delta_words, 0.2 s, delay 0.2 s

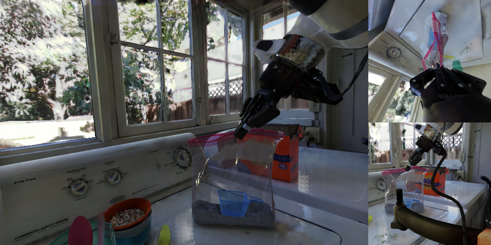R 126 65 408, -57 81 15, 0 18 -98, 2. Camera 310, 0 8 100, 100 6 0

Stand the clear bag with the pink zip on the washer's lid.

R right 1 down 3 near 3 tipnear 1 open 28
